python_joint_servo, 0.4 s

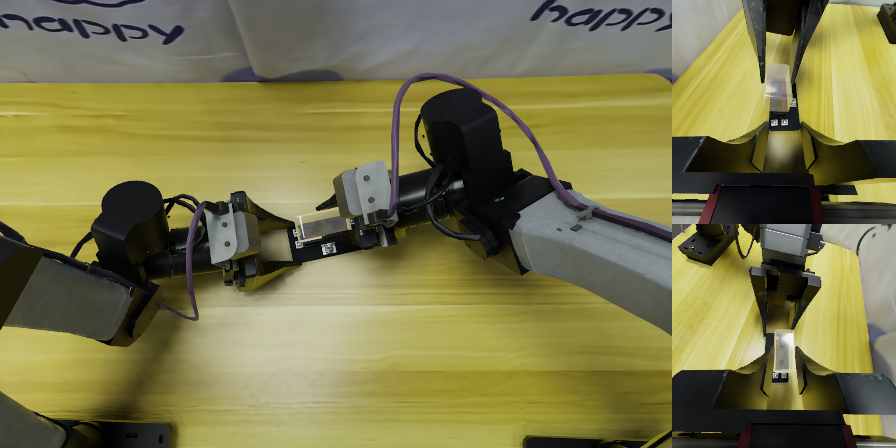R joints 33 111 54 16 -62 -48, 278 31 70, -18 93 -31, 96 24 17, 32. L joints -19 113 20 67 56 22, 259 82 18, 21 -95 -24, -98 -22 0, 50. Camera 143 11 629, 23 2 -97, 3 -100 -1
right.servo_j([0.569, 1.939, 0.948, 0.271, -1.082, -0.839])
right.gripper.move(0.032)
left.servo_j([-0.327, 1.976, 0.352, 1.177, 0.981, 0.380])
left.gripper.move(0.050)

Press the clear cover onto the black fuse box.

right.servo_j([0.563, 1.937, 0.956, 0.226, -1.079, -0.842])
right.gripper.move(0.019)
left.servo_j([-0.329, 1.974, 0.342, 1.181, 0.961, 0.382])
left.gripper.move(0.035)
